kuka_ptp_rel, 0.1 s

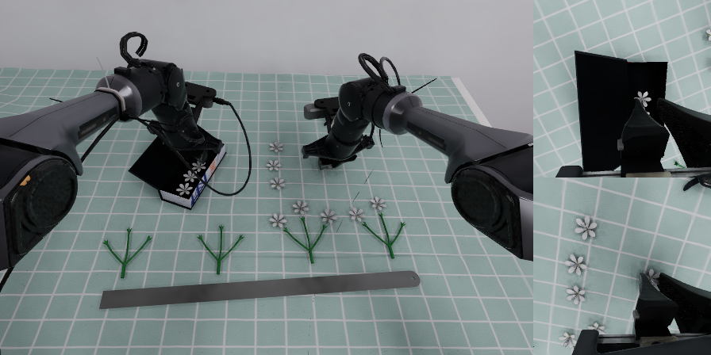R joints 20 132 -108 0 54 7, 492 -122 18, 27 7 -96, 22 -98 -1, 22. L joints -20 123 -101 -2 55 6, 478 159 51, 25 -10 -96, -36 -93 1, 28. Camera 26 34 542, 63 -3 -78, -1 -100 4

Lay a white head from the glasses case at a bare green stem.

R: PTP_REL {A1 -0.73, A2 -3.14, A3 4.32, A4 -0.66, A5 -0.63, A6 2.63}
R: GRIP(11.4)
L: GRIP(27.9)
